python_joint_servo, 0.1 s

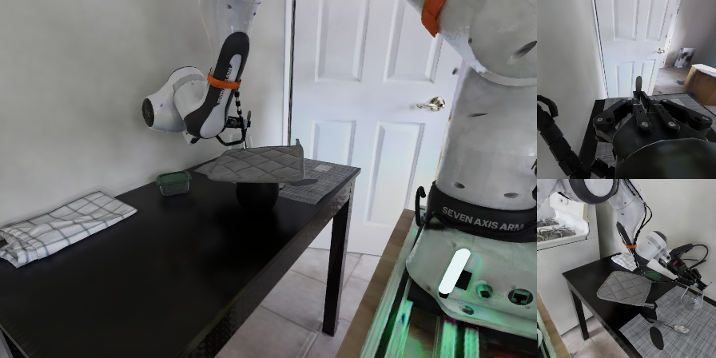R joints -3 49 -3 -90 -80 100 -42, 637 -306 148, -10 -97 -22, -99 10 0, 11. Camera 43 452 334, 51 -77 -37, -83 -55 0
arm.servo_j([-0.056, 0.862, -0.045, -1.566, -1.391, 1.746, -0.736])
arm.gripper.move(0.011)

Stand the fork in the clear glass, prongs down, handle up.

arm.servo_j([-0.056, 0.861, -0.045, -1.568, -1.391, 1.746, -0.736])
arm.gripper.move(0.004)
